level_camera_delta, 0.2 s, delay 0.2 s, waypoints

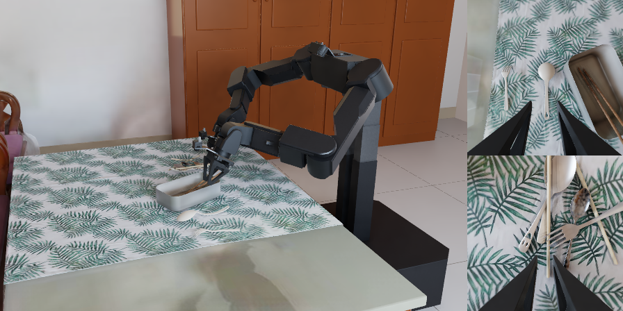R -84 755 2016, -34 91 -23, -55 0 83, 24. L -81 655 1567, -45 87 -22, -37 4 93, 40. Camera 782, 0 34 94, 100 0 0

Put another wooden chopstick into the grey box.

R496515504502500499501 L500500500500499500501
